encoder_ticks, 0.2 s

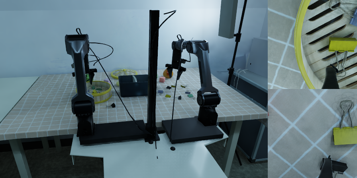R joints 2 122 -101 0 72 50, 434 -277 79, 4 0 -100, -72 -69 -3, 53. L joints 2 102 -74 -1 66 -17, 343 313 106, 3 -1 -100, 35 -94 2, 50. Camera -801 186 565, 90 -13 -41, -14 -99 0
2068,3439,899,2045,2863,2615,53,2070,3203,1203,2040,2796,1851,50

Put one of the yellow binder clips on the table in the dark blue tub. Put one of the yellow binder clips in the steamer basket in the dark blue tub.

2069,3447,895,2045,2865,2610,52,2070,3212,1202,2043,2794,1850,50
